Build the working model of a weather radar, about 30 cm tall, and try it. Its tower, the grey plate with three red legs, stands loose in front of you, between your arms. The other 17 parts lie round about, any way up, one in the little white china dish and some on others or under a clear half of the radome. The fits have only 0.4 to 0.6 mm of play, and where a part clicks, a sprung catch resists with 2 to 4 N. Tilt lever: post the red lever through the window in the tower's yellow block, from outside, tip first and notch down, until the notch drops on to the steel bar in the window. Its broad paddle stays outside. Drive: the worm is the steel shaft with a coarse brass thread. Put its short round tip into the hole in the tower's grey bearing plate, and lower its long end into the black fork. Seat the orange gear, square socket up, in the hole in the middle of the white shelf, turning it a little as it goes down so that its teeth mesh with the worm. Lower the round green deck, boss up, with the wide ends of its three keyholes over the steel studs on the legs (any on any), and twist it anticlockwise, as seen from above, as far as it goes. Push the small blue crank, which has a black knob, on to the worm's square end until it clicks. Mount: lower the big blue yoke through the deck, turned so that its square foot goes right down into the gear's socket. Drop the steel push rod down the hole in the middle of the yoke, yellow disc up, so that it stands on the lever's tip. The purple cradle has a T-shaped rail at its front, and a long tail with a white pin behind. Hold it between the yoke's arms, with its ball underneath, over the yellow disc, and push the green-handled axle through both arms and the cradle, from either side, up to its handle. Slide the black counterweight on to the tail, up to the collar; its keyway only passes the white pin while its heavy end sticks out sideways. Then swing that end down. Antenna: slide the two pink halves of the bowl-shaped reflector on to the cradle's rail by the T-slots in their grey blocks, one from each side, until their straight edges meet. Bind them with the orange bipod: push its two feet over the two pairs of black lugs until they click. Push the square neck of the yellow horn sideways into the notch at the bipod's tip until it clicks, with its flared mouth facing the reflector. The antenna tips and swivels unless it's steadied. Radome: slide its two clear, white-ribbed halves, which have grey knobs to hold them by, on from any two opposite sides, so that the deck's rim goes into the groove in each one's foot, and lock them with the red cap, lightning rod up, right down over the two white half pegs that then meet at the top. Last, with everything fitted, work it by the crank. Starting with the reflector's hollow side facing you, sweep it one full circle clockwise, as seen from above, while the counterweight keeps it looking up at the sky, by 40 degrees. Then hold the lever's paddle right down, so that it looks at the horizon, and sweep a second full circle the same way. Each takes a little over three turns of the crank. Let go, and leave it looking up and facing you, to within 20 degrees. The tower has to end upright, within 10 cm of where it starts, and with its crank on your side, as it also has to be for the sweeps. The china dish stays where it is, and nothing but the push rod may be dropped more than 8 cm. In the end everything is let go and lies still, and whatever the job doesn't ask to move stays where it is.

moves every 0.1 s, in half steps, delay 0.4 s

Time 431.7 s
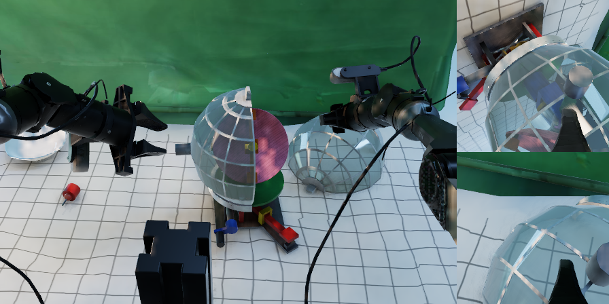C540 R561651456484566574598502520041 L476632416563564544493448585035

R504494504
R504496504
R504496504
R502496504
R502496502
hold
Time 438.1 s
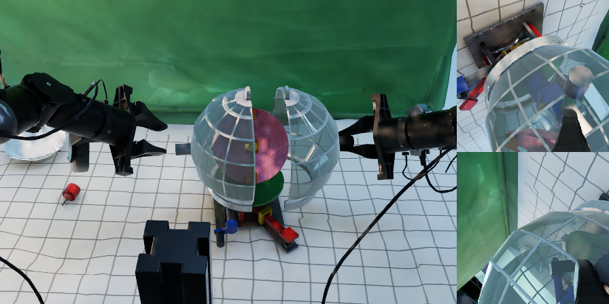C540 R555642427432555549506570429021 L476632416563564544493448585035

hold
R492496500502500502490
R482494499
R472494498500500504490
R466498498
R468504498500502502490
R474508497498504502490
R478510497498504502490
R482512499
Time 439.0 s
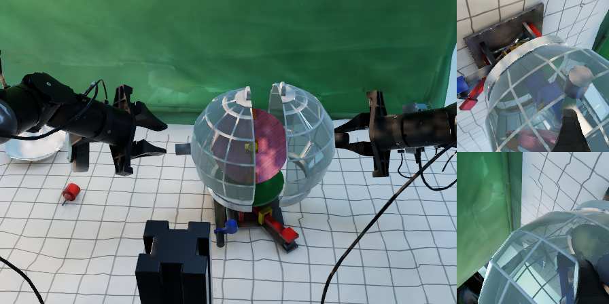C540 R552641427431553549505571430021 L476632416563564544493448585035

R490514501
R494518500
R498518500
R500520500
R502518500
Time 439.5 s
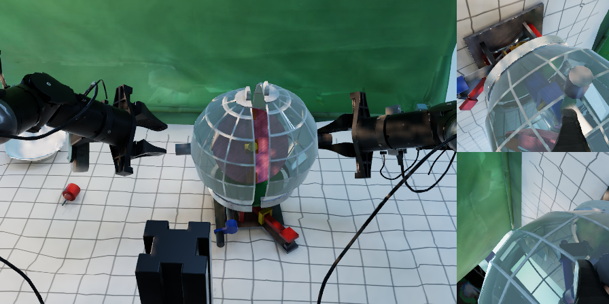C540 R544641426429551548503571430021 L476632416563564544493448585035

R504516500
R504514500
R504514500
R504512500
R504506500
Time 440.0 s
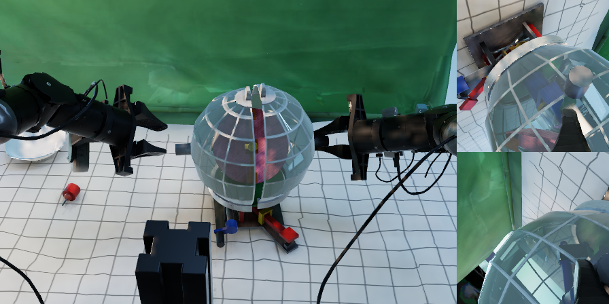C540 R543642426429551549503572430021 L476632416563564544493448585035

R502504500
R502504500
R502504500
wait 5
R498502500498498500490
R496502500
R494502502
R492502504496500502490
R490502503496500500490
R490500503
R490500501502500498490
R492498500
R494500498506498500490
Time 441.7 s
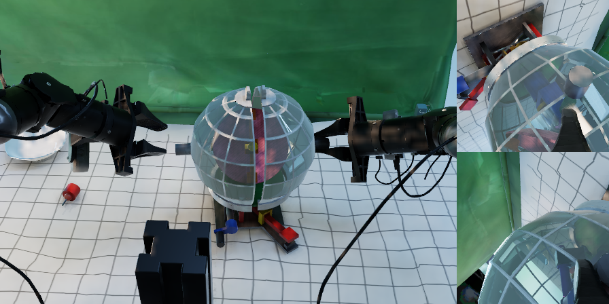C540 R544643426430551550502571429021 L476632416563564544493448585035

R496500496506498502490
R492500498
R490502499
R488500501498498498490
R488500503
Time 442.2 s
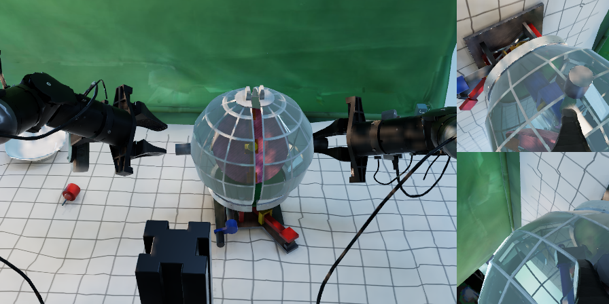C540 R543643426430551550502572431021 L476632416563564544493448585035

R486498503496500496490
R484496501
R482496501
R482494501500498498490
R480494501
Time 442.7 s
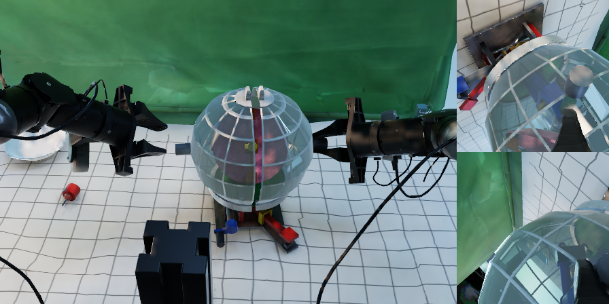C540 R543643426430551550502572431021 L476632416563564544493448585035

R480494501
R480494501
R480494501
R482494501
R482494501
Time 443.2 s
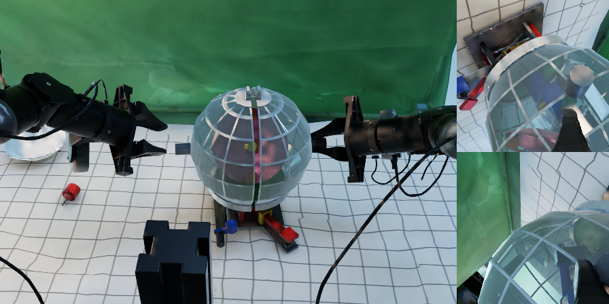C540 R542642426432553551503571430021 L476632416563564544493448585035

R482494501
R482494501
R482494501
R482496501
R484496501
R488496501
R490498501
R492500500
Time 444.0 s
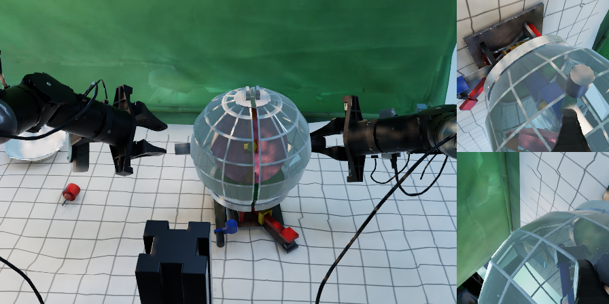C540 R542642426432553551503571430021 L476632416563564544493448585035

R496500500500498502490
R498502500502498504490
R502502500
R504504500
R504504500502498504490
R502504500
R498502498
R496502498502498502490
R494502496
R492502498
R492502500
